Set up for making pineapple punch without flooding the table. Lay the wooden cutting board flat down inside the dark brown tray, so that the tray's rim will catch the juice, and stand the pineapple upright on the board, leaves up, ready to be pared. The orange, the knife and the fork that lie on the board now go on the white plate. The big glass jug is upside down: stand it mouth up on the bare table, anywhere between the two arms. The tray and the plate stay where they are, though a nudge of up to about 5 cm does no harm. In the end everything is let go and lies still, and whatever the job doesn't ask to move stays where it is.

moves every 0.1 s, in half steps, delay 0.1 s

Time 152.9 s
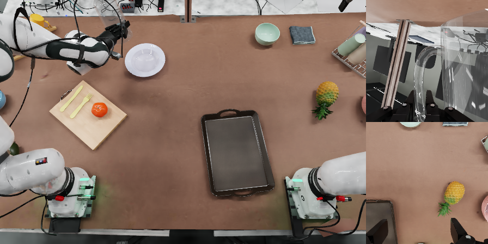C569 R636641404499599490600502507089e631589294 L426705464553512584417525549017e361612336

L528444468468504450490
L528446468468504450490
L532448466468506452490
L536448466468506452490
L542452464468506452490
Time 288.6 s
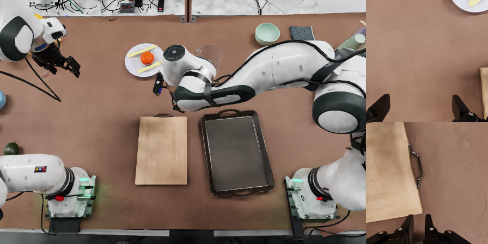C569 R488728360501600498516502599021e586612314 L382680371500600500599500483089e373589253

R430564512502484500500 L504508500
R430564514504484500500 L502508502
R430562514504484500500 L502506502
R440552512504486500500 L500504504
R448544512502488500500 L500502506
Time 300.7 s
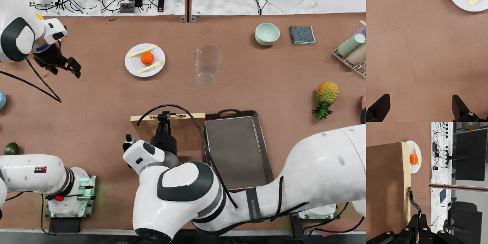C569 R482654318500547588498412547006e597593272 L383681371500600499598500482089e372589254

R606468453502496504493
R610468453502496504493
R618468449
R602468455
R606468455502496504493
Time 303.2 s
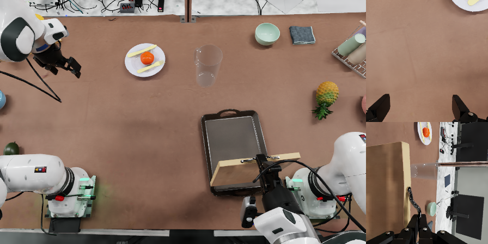C569 R549653284495548587494413548006e657590271 L383681371500600499598500482089e372589254

R554502496504498506494
R546508500504500506493
R540510500504500506493
R534506500502498506493
R530500500502498506493
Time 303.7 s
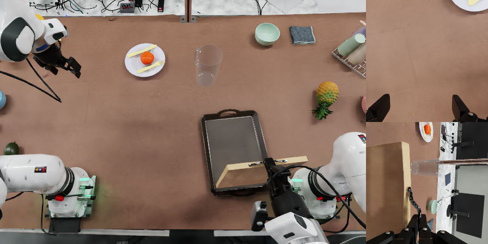C569 R554656283495548588494412548006e661592272 L383681371500600499598500482089e372589254

R526498500502498506493
R524500500502498508493
R522502500502498508493
R520502500502498506493
R520496502502498506493
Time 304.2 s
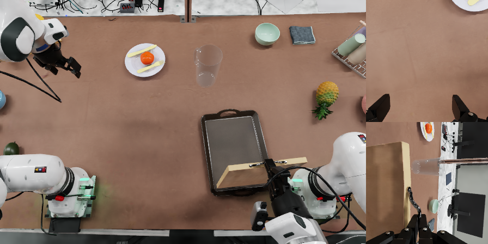C569 R555659282495548588494412548006e661592272 L383681371500600499598500482089e372589254

R520492502502498506494
R520488500502498506493
R520488500502498506493
R520486500502498506493
R520486500502498506493
R518486502502498506493
R516488502
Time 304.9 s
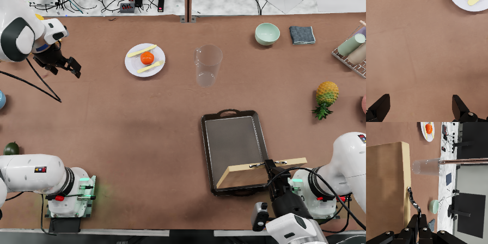C569 R556660282494548588494412547006e662592272 L383681371500600499598500482089e372589254

R514490504
R508494504
R502496502
hold
R496500498
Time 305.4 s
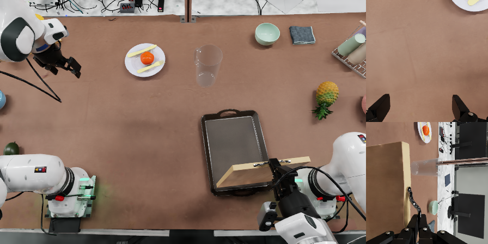C569 R558658283492547588497412547006e667594273 L383681371500600499598500482089e372589254

R496502498
R496502498
R496502498e506504474
R496502498e520514450
R494500500e533524426
R492496502e545534412
R494488506e553544410
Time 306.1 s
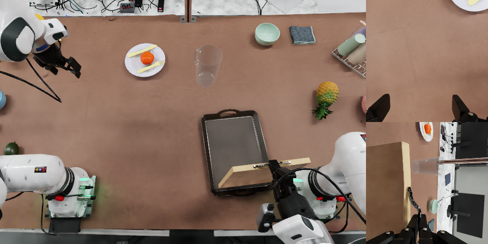C569 R558660282493547588495412546006e668596267 L383681371500600499598500482089e372589254

R500486504e557552414
R504486502e557558416
R504492502e553562418
R502498504e545562418
R502504508e535562418
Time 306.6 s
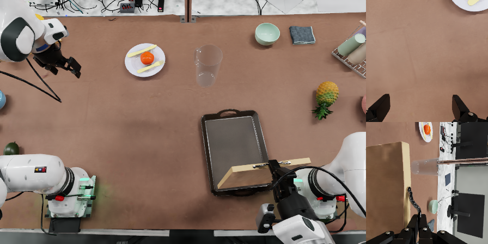C569 R558658282493547588496412547006e676604252 L383681371500600499598500482089e372589254

R500508510e527562420
R498506508
R498504504
R496502498
R496504492
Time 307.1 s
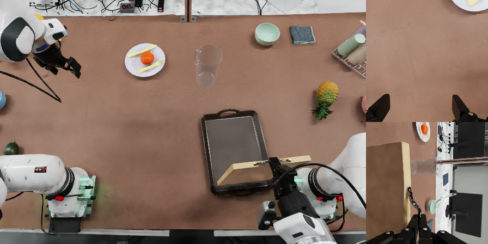C569 R558658284493545589496411545006e681613241 L383681371500600499598500482089e372589254

R494504492
R496502494
R496502494
R498500496
R498500496
R498500496
R498500496
R498504486
R498508476
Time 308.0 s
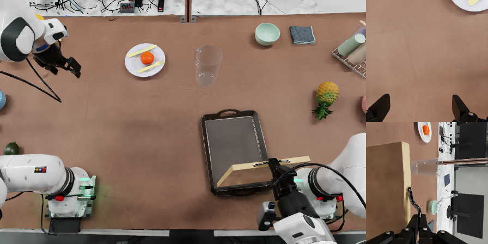C569 R558658283492547588496412546006e681613240 L383681371500600499598500482089e372589254

R500512472500504498493
R502512472
R502510480500506498493
R502510482500508500493
R502512484500508500493
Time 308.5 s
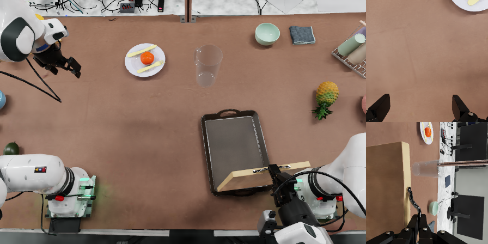C569 R558660278491546588495411546006e681614239 L383681371500600499598500482089e372589254

R502514482498508500493
R502514484498508500493
R502512488498508500493
R502508492500508500493
R502508496500508500493
